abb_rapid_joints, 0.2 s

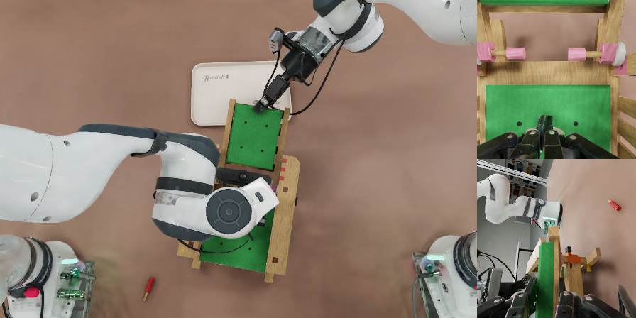R joints 6 33 27 -106 57 103 -56, 355 -30 210, -67 67 -32, 37 -7 -93, 26. L joints -57 8 -24 -136 24 146 -89, 104 21 124, 17 -4 -98, -20 -98 1, 0. Camera -82 7 1034, 35 2 -94, -1 -100 -2
T_ROB_R: MoveAbsJ [6.3,33.4,27.1,-106.2,56.8,103.5,-55.5], vmax, fine, tool0;
T_ROB_R: g_MoveTo 26.4;
T_ROB_L: MoveAbsJ [-57.4,8.4,-23.6,-136.5,23.9,145.6,-88.7], vmax, fine, tool0;
T_ROB_L: g_MoveTo 0.0;

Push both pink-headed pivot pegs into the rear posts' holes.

T_ROB_R: MoveAbsJ [6.1,32.5,27.2,-107.1,57.5,104.1,-55.8], vmax, fine, tool0;
T_ROB_R: g_MoveTo 0.3;
T_ROB_L: g_MoveTo 0.4;
